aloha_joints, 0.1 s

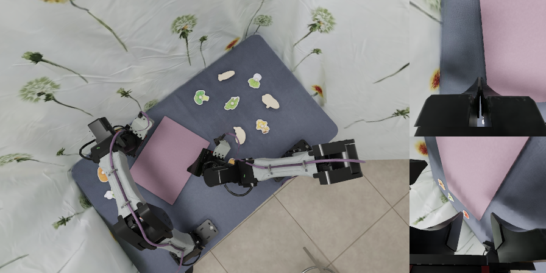R joints 60 87 39 -2 20 110, 212 67 72, 59 36 -72, -60 -39 -69, 57. L joints -5 124 101 -59 22 70, 435 178 68, 10 -39 -91, -97 -23 -1, 0. Camera 211 25 964, 9 -7 -99, -63 -78 0
[-0.092, 2.157, 1.764, -1.028, 0.390, 1.228, 0.00, 1.048, 1.520, 0.676, -0.031, 0.342, 1.924, 0.65]

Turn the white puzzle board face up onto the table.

[-0.102, 2.199, 1.762, -1.002, 0.432, 1.259, 0.00, 1.058, 1.581, 0.658, 0.077, 0.379, 1.967, 0.65]
